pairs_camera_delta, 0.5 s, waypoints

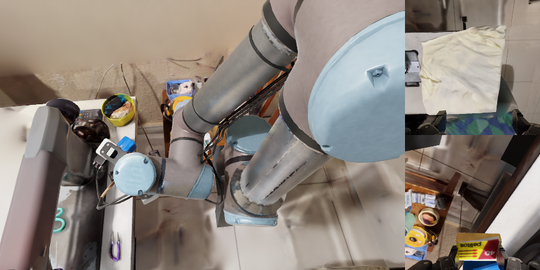R -199 84 769, -25 3 97, -87 43 -24, 53. L -197 474 139, -45 49 75, 8 86 -51, 87. Camera 765, -1 -49 -87

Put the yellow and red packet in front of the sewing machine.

R: position x=-17 y=+96 z=-51 rotation rx=+1.6 ry=-15.1 rz=-24.3 grip=+1
